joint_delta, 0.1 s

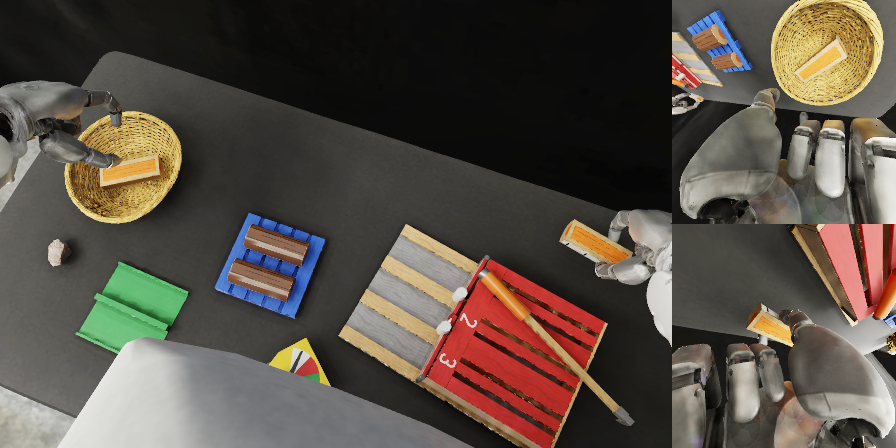R joints 96 -39 -40 59 -72 -1 -6, 569 -304 65, -2 9 -100, -97 23 4, 35, tips -46 -75 195, -44 -121 195, -21 -78 98, -2 -81 93, 17 -87 81. L joints 38 -75 42 88 -88 12 -11, 459 423 148, 7 -28 -96, 87 48 -7, 53, tips -51 69 198, -49 131 197, -19 78 100, 0 81 94, 19 84 83. Camera 197 -11 842, 34 12 -93, 34 -94 0

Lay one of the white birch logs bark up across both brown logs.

R530442518599516480503483i500500500 L487471510554548485515502t500500500i500499500
